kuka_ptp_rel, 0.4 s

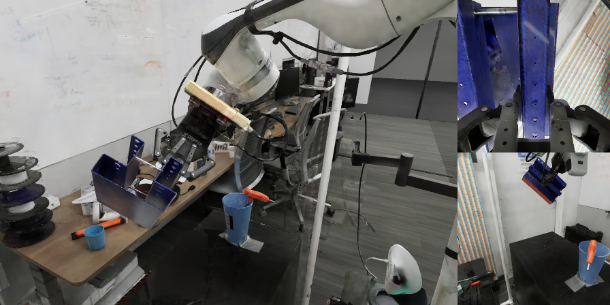R joints -7 -2 2 -120 58 101 24, 528 163 328, 0 85 -53, -78 -33 -53, 27. Camera 192 527 581, 45 -81 -37, -88 -48 0

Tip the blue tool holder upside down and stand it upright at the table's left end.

PTP_REL {A1 -0.81, A2 5.49, A3 -0.21, A4 1.03, A5 19.32, A6 -11.43, A7 -8.46}
GRIP(0.3)
